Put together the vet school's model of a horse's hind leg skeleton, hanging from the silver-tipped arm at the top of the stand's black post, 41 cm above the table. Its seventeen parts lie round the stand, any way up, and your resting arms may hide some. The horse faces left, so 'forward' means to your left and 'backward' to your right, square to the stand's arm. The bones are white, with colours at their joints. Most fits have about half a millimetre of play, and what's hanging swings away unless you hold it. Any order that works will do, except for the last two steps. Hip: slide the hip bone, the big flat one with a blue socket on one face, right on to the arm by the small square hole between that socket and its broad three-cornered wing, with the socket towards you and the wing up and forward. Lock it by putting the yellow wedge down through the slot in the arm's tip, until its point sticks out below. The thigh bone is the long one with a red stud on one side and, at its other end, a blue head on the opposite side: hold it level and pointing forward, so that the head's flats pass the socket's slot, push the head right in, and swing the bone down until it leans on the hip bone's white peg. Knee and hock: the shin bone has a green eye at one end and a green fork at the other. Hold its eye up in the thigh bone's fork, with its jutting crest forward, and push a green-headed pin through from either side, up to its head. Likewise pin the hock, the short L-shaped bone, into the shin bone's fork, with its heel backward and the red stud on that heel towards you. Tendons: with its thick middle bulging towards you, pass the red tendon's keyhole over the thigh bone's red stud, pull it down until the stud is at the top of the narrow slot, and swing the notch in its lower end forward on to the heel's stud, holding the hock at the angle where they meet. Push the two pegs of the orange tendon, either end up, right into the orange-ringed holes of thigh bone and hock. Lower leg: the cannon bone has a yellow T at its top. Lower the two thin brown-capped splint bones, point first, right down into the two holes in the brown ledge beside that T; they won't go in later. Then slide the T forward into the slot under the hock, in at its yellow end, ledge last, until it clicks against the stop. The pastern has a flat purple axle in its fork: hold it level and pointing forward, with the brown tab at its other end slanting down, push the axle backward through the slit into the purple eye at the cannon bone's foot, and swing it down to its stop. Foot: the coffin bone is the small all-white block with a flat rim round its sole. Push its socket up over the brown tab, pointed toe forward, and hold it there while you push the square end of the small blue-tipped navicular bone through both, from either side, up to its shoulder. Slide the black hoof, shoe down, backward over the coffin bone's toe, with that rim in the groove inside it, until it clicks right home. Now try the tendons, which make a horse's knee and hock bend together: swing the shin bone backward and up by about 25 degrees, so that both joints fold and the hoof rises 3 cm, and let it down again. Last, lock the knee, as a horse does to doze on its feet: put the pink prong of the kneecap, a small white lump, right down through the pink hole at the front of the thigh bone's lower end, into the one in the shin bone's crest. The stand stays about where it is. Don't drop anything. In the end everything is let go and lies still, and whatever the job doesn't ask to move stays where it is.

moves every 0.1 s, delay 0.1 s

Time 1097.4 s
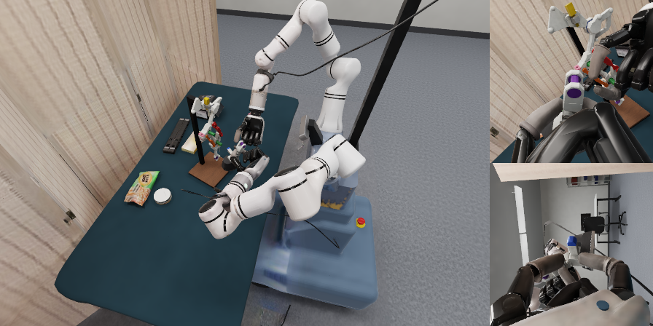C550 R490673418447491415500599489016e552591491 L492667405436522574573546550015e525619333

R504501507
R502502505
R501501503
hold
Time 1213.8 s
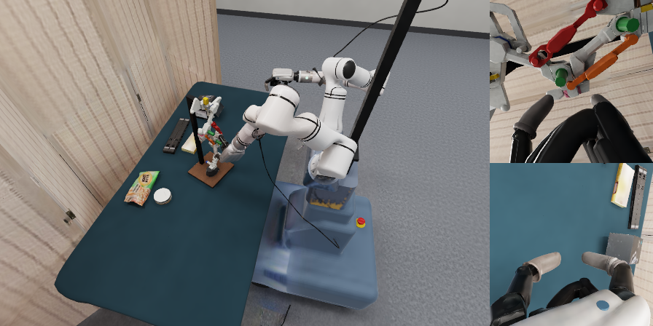C550 R531704541446582482416447511025e644672507 L470692441419496559481596480040e519597374

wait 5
L500510494497505499500
L501520487494509498500
L500527478493509497500
L502529477493511496500
L501524481495508497500
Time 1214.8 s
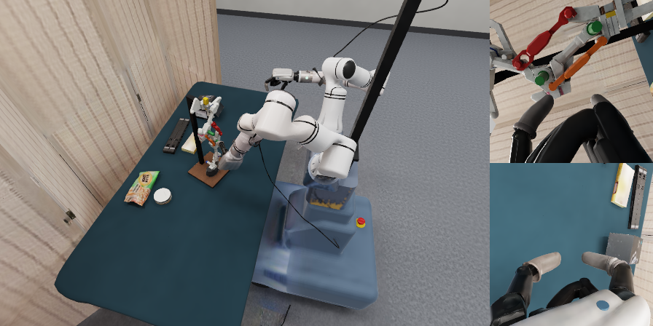C550 R531704541446582482416447511025e644672507 L471700436430504571479594474040e517599372

L502522480497506496500
L506524478497510497500
L504525473498507496500
L507522473500507497500
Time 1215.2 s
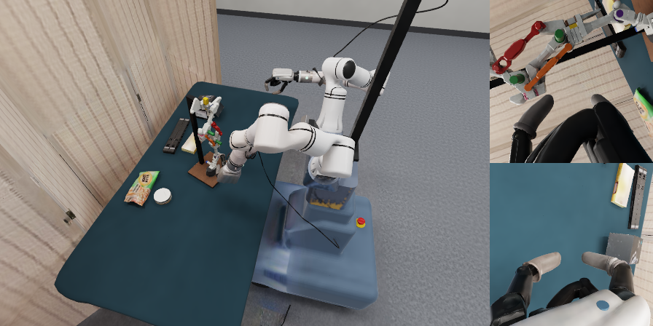C550 R531704541446582482416447511025e644672507 L473710428441511580479593472040e514604365

L507519470502505497500
L508519468502506498500
L502512478502502499500
L500505476504499503500
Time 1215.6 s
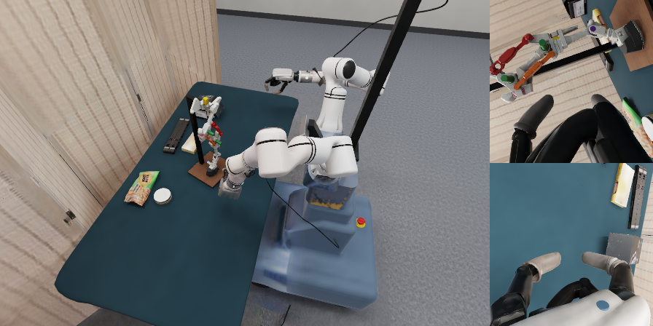C550 R531704541446582482416447511025e644672507 L477718417451512586478594475040e514610354

L501501471506501507500
L503504461505501508500
L499498462504500511500
L497493463502500515500
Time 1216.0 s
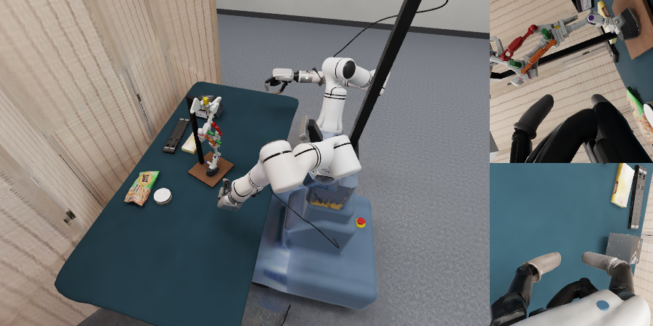C550 R531704541446582482416447511025e644672507 L478719405453501588468593482040e517612346

L494493474501497512500e501496502
L494491476499498512500
L496488475497502516500
L496488470495502517500
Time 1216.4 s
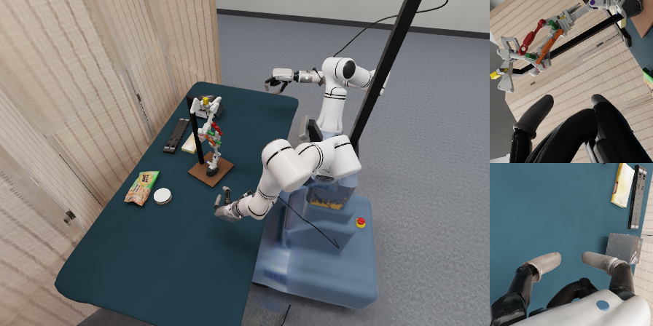C550 R531704541446582482416447511025e644672507 L477715394456493590450585482040e519611345

L498488473493502516500
L499488477492504516500
L500488478492504516500
L501489481491505515500
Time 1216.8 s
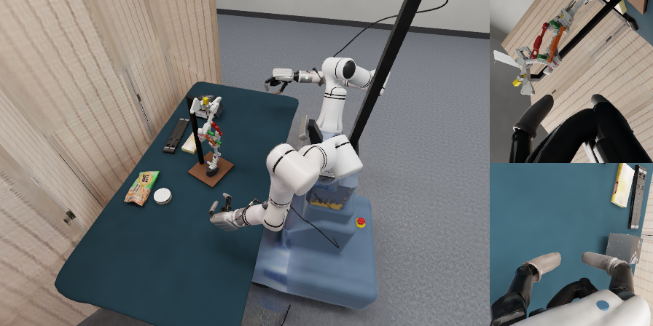C550 R531704541446582482416447511025e644672507 L476711384464493593430568478040e522611342

L502489483491506514500
L502489485490506514500
L502489485489507514500
L502489486490506513500e511499491
